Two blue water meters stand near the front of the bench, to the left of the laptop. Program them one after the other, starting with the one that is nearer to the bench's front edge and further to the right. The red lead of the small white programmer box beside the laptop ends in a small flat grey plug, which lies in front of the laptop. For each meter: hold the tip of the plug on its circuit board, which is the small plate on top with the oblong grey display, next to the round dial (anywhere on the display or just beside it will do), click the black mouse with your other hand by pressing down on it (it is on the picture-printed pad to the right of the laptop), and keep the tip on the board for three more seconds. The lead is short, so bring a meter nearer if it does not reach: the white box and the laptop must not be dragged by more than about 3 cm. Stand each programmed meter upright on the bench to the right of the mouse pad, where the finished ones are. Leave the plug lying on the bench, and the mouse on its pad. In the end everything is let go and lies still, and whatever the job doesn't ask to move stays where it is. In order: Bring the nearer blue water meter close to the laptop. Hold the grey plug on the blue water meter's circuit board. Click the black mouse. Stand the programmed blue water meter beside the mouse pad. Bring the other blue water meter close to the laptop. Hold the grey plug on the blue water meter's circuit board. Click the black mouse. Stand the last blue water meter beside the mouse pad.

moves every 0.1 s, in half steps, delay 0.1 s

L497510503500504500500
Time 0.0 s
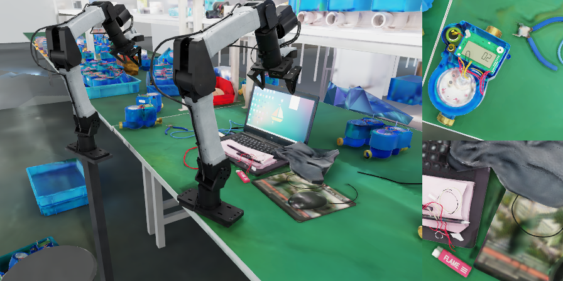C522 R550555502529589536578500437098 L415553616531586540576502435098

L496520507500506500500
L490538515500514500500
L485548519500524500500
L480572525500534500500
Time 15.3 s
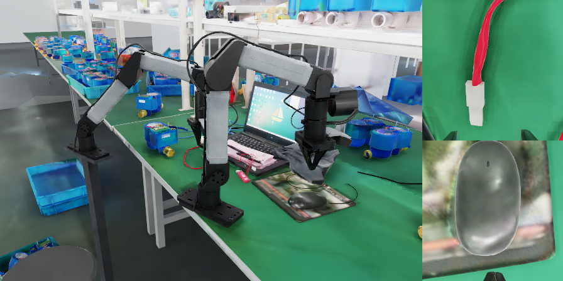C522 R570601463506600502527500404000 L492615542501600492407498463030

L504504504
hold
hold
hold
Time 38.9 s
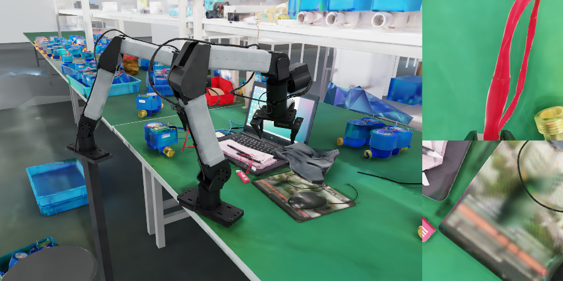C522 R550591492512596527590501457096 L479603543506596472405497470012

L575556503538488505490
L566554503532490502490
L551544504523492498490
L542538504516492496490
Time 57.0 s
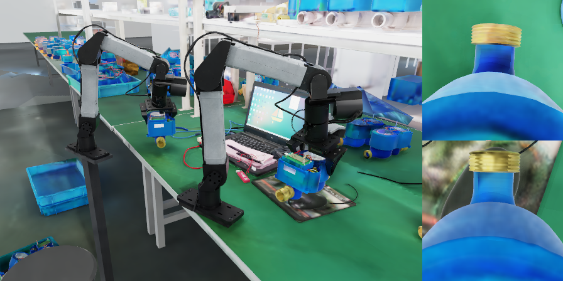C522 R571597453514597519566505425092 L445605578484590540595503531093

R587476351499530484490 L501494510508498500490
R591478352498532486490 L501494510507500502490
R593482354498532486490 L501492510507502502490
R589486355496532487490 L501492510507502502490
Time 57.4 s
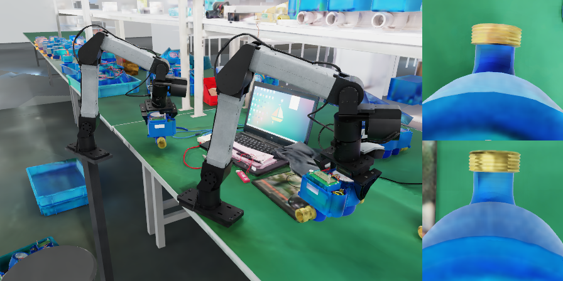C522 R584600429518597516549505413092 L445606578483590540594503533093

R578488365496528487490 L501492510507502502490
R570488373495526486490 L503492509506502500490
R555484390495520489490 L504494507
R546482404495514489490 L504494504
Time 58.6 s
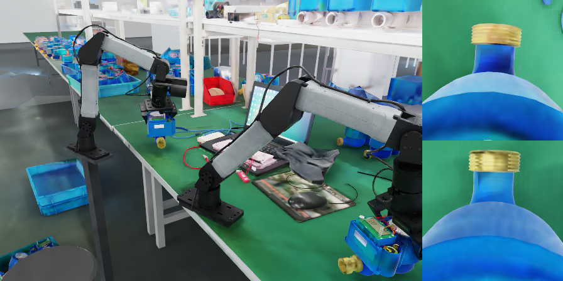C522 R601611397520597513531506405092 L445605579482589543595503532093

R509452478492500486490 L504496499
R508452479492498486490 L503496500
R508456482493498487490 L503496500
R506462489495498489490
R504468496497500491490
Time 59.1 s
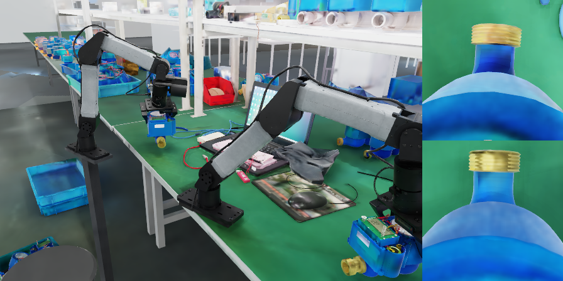C522 R601609394522597511530504405092 L445605579483589543595503532093

R503474503497500494490
R504474504497500494490
R503476503
R503476500
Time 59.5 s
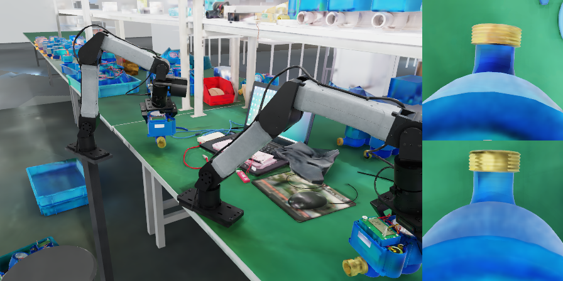C522 R602608394523597511531504405092 L445605579483589543595503532093

R501478501
R501484501
R501494501
hold
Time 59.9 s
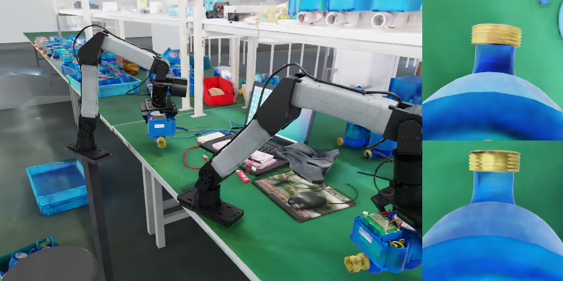C522 R602605394526596510531501405092 L445605579483589543595503532093

R501506501
R501506501
R500516500 L500508500
R500526500 L500516500
R500536500 L500524500
R494544503 L496530498
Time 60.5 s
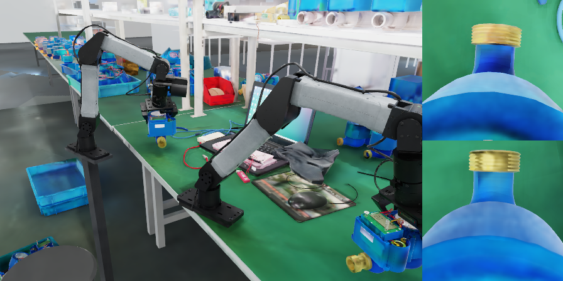C522 R603605393527596508531499405092 L446605579484589543595502532093

R487552510504500507490 L489536500
R486550511505500509490 L482542498500498508490
R488542508506500506490 L476546498500498511490
R490540504 L476546498500498511490
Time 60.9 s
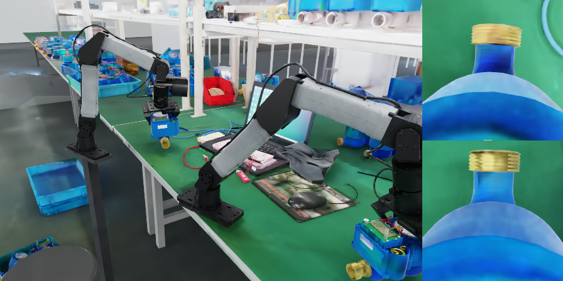C522 R603609393527596509531500405092 L448606579487589543595498532093

R490542507 L479546498500498511490
R487544510504500507490 L479546498500498511490
R487542510504500507490 L476544498500498511490
R488538508503500506490 L476544498500498511490
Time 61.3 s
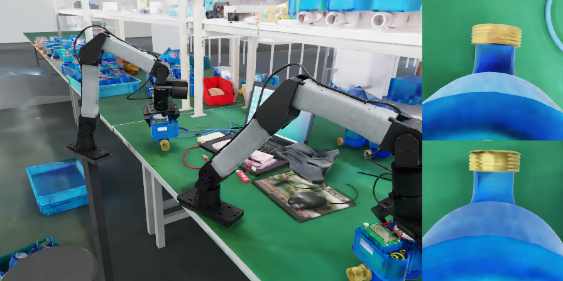C522 R603611393527596509531500405092 L448608579487589543595498532093

R488534508503500506490 L476540498500498511490
R487532510504500507490 L476538498500498511490
R486528508504500507490 L476536498500498511490
R487526507503500506490 L476534498500498511490
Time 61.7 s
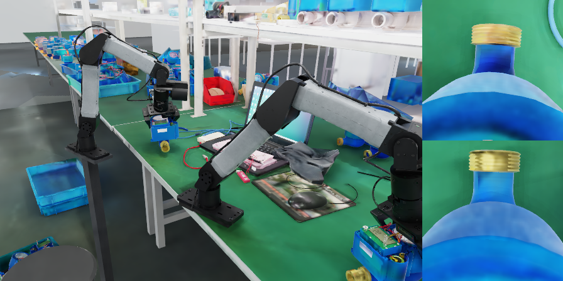C522 R603613393528596508531499405092 L448610579487589543595498532093

R487526507503500506514 L476534498500498511514
R488526508503500506506 L476534498500498511506
R488522508503500506506 L482526498501498510506
R486540508507500510500 L479528492497498511500
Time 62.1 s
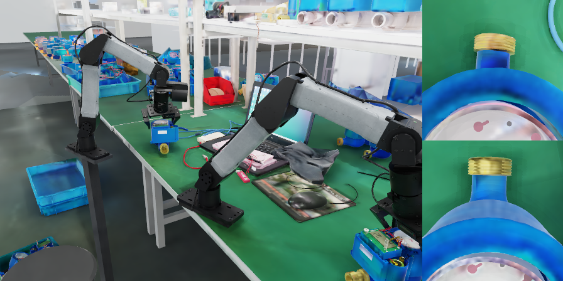C522 R604609393531595506531496405096 L447611580487588545595498532098

R483574508511500517500 L483526491494500508500
R483580508512500519500 L487522493494500508500
R489566505509500516500 L490510493494500506500
R493548504507500513500 L490502493494500506500
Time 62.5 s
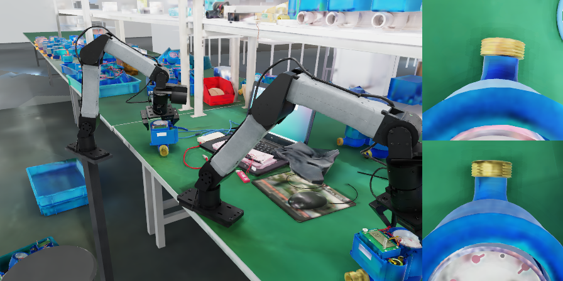C522 R603609393531595507531497405097 L446612580485588546595499532098

R496512504504500510500 L490482496494500506500
R497484500503500506500 L490466496494502506500
R502460496 L496442496494508503500
R507444493 L506424497493512496500
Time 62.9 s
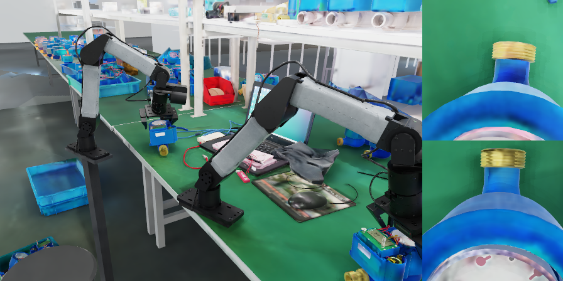C522 R602610394527596510531501405097 L444611580481587545595504532098

R506434500 L520408495492524491500
R501430507497502500500 L531400492491534484500
R492434530497502503495 L540410484489550486500
R489430546494502503495 L543420478488562490500
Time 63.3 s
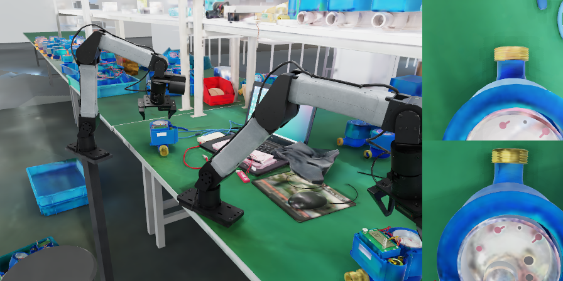C522 R600601396525596511531503405096 L444600579484588544597506522098

R475434579491502505484 L550434469486576494500
R462426599489504503486 L555442465485584495500
R447440619489506505470 L559450460485592495500
R442456624488506508477 L563452459485596495500
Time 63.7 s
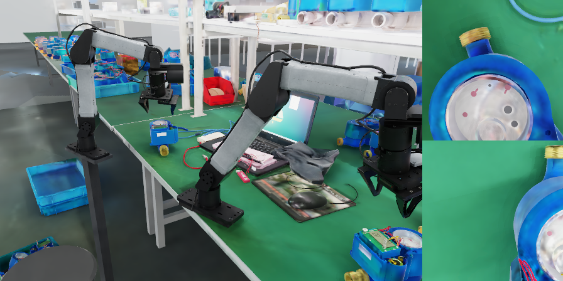C522 R595593410520597511531505405074 L449594575498591541599507488098

R440484626488508511463 L563458456486598497490
R442502624490510512473 L565460455486598497490
R440514620490512512468 L565466452486600500486
R442520619488514511480 L566472451486600500490
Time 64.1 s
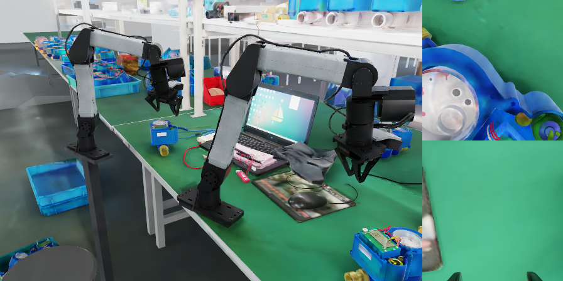C522 R585592433513599509533504406026 L457593570512594530584507445086

R443524612488514508484 L568482449487602501485
R448528605490514507493 L568492449489602503490
R457526585491516505493 L566494451490602504485
R466524568491516505500 L566494451491602503490
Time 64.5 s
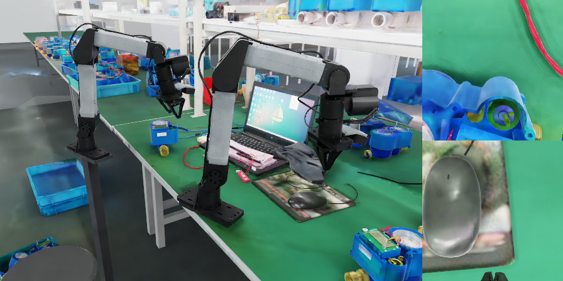C522 R576597455507600506532504405001 L465594564518597517550506413067

R476514545491514503500 L565498452491602503485
R484508529492512500500 L561502453491602503490
R494498511493510496500 L556508455494602503486
R499494501493506496500 L553510455494602503491
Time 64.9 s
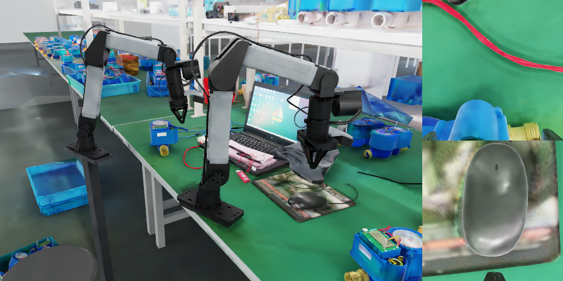C522 R571601464503600505528504404000 L472598559515599505505504400048

R503492494493504496500 L552512456496602501489
R503492494493502496500 L555514459494600500493
R502492496494500494500 L555518459497600500493
R502492496494500494500 L556520458497600500500
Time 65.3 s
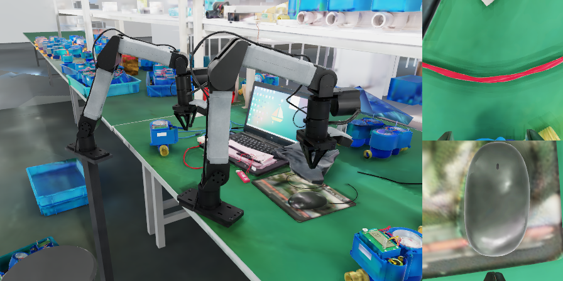C522 R571601464504600504526503403000 L478604554508600498458502409034

R502492496 L559522455499598499500
R503496497 L562524455499596499500
L558522459497584497500
L553520463499574496500
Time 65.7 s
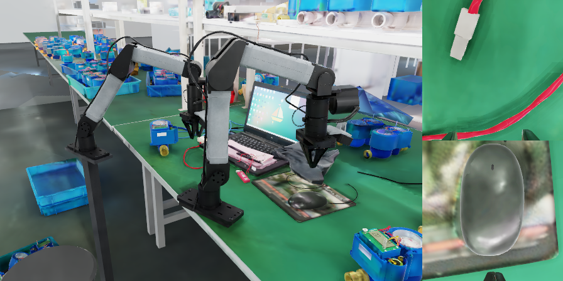C522 R571600464505600502526500403000 L485612548501600496422499437031

L543510473497556494500
L537500478497542491500
L527490488497528491500
L523486492497516491500
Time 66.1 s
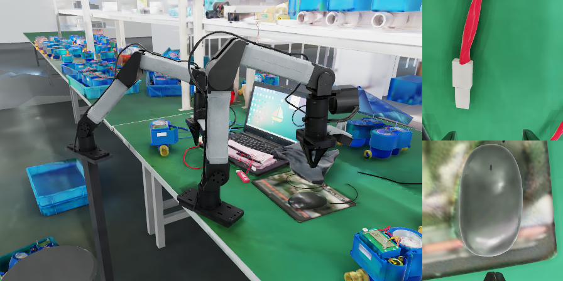C522 R571600464506600501526500403000 L489616544498600497409497460031

L521484493496510493500
L519484493496506493500
L519486493496506493500
L519486493496504493500
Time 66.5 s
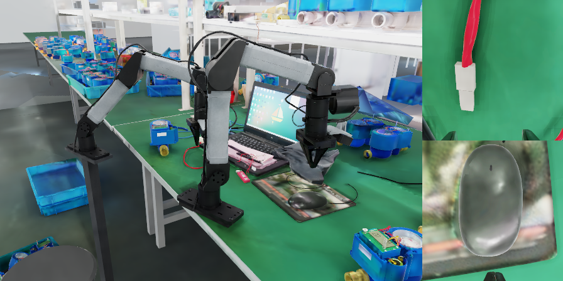C522 R571600464506600501526500403000 L490616544499600497407498463031

L516488493496504496500
L509494495
L503498494
L499500496
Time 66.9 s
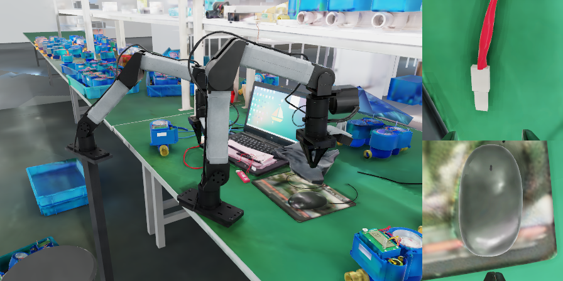C522 R571600464506600501526500403000 L492615544501600496406500465031

hold
hold
hold
hold
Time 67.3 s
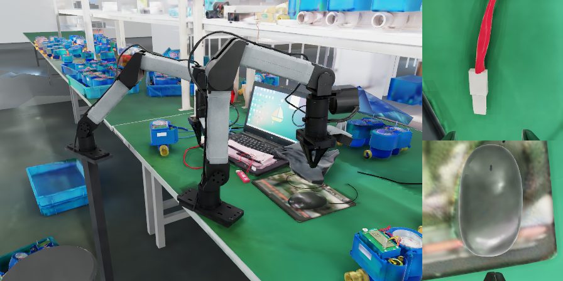C522 R571600464506600501526500403000 L492615544501600495406499466031

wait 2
L503508500
L506518500503500500500
L507540502507500502500
L510560502510502502500
L506568503510502504500
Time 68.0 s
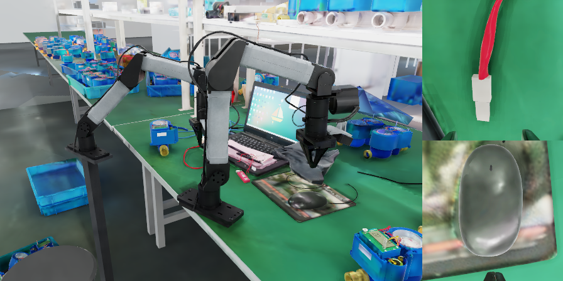C522 R571600464506600501526500403000 L494617543502600495406500466031

L494572506510502507500
L487566510508500509500
L483558508508500509500
L483542508507500507500
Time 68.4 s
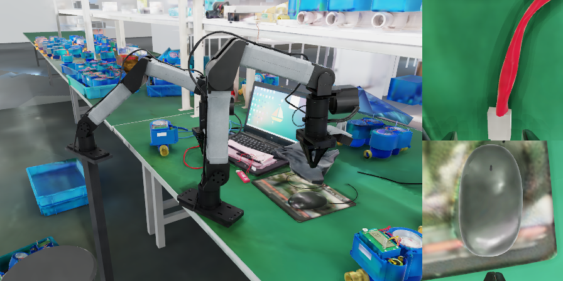C522 R571600464506600501526500403000 L496625543502600497406501467031

L484532507506500506500
L484526507506500506500
L484524507506500506500
L484522507506500506500
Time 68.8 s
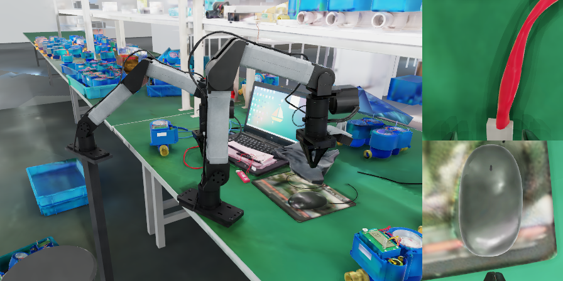C522 R571600464506600501526500403000 L496627543502600497406501467031

L484522507506500506500
L484522507506500506500
L484522507506500506500
L487516504504500504500
L494508503
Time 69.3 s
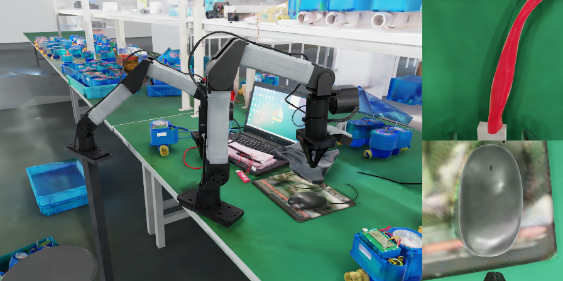C522 R571600464506600501526500403000 L494629544500600499406499467031

L497504500
hold
hold
L500500500500500500469
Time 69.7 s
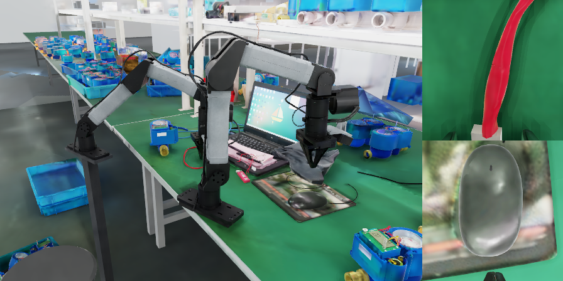C522 R571600464506600501526500403000 L494630544499600500406499467031

L500500500500500500469
L497500500500500500489
L497500500500500500489
L497500500499498501489
R500502500 L497494500
R500506500 L497490500
R500514500500500503500 L499476499
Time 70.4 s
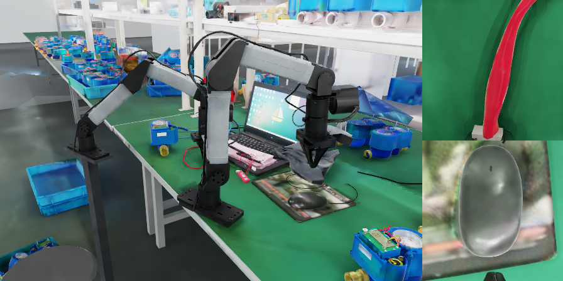C522 R572600464506600501526500403000 L494630544500600500406500467012

R499522501 L501462499
R499534501498500507500 L500438500496500496490
R496546501497500511500 L510414502495500489490
R490558501497500517500 L503388506491500484490
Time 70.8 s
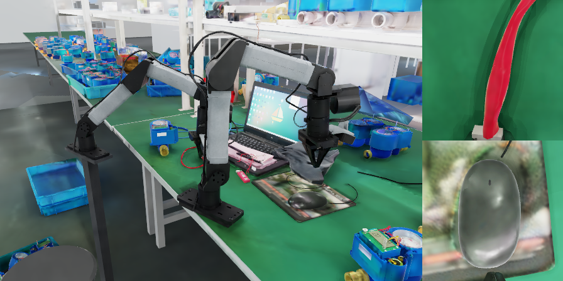C522 R574601464509600502526499403000 L490629544493600501406494467012

R486566500497502517500 L501358507486500480490
R484568498497502517500 L487338512481500474490
R482568498495502518500 L474338522479500473490
R482566498495502518500 L451350527479502478490
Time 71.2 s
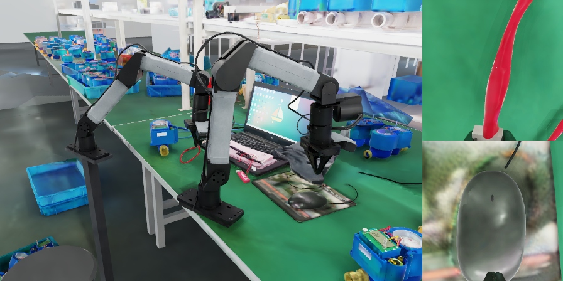C522 R576607465507600502527500404000 L486615545496600496406495467012

R480566497495502518500 L433366528479502484490
R479558495497502517500 L424392528478504485490
R478554494495502515500 L419406530478504485490
R478544494497502514500 L413426530481504485490
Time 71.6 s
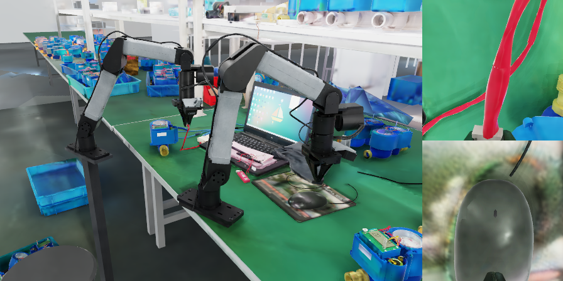C522 R577613466503600501527500404000 L475598551501599488406497466012

R478540494497502514500 L412440529481506485490
R476534492495502513500 L412460526481506485490
R475530494495502513500 L414474526482506484490
R475528494495502513500 L429482521485506484490
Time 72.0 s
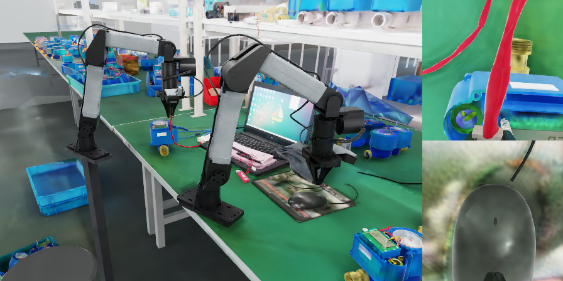C522 R577615466502600501527500404000 L458593557502598480406495466012

R475528494495502513500 L442484517486508486490
R476528492497502511500 L463482510489506486490
R480522494497502508500 L476482506492506486490
R489512497 L490480501495506486490
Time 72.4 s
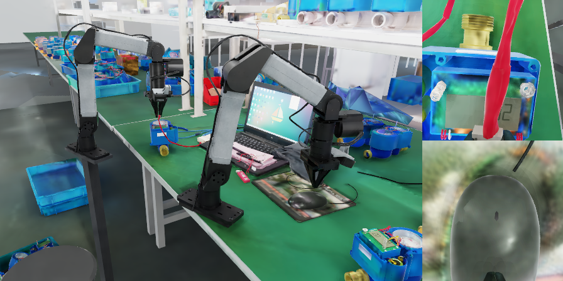C522 R575618465499600500526500404000 L448594561503597475406495467012

R497504497 L497478500496504487490
L503478497496502487490
L503476497497500489490
L501476499496500490490
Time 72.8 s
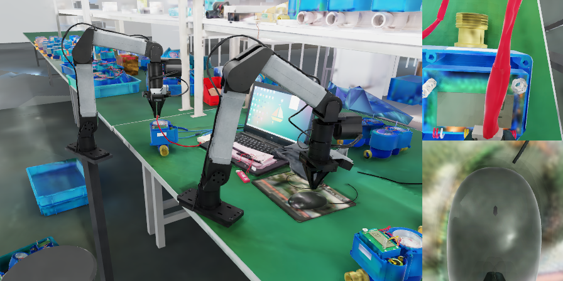C522 R574618465498600499526500403000 L447594561504597475405495468012

L501476499496500490490
L501480499497500491490
L504486499499500493490
L504492499
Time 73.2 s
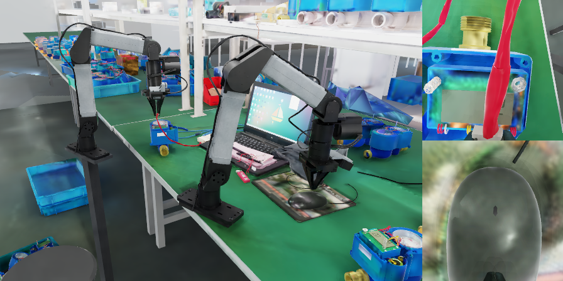C522 R574619465498600499526500403000 L447592561507596474405499468012

L503496500
L503496500
L501496501
L501496501
L503496503
L501496501
L503496500
L503498500
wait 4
L503502497492500497490
L504508493485500495490
